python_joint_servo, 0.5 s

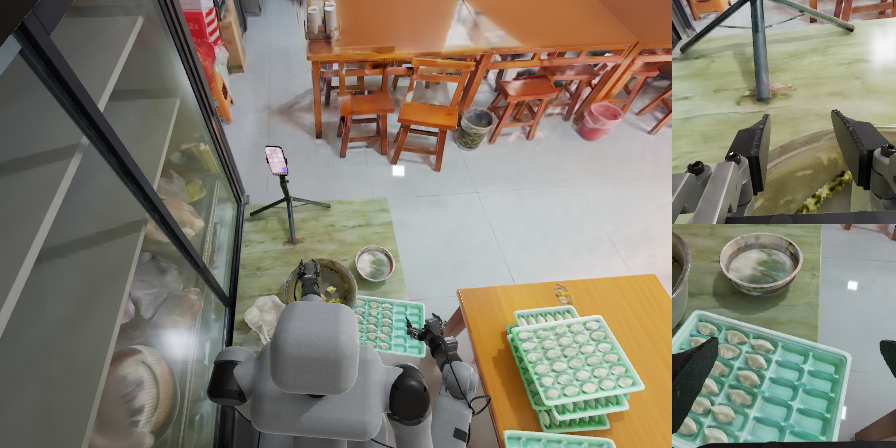R joints -115 77 74 134 19 -29 -41, 302 -338 256, 79 21 -58, 26 -96 1, 100. L joints 68 -91 -6 -102 -11 29 -39, 544 120 164, 85 20 -48, 20 -98 -5, 40. Camera -116 -40 1495, 54 3 -84, 7 -100 1
right.servo_j([-2.003, 1.340, 1.290, 2.331, 0.331, -0.513, -0.721])
right.gripper.move(0.100)
left.servo_j([1.185, -1.589, -0.102, -1.781, -0.191, 0.510, -0.684])
left.gripper.move(0.040)

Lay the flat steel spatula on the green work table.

left.servo_j([1.139, -1.555, 0.023, -1.688, -0.328, 0.430, -0.828])
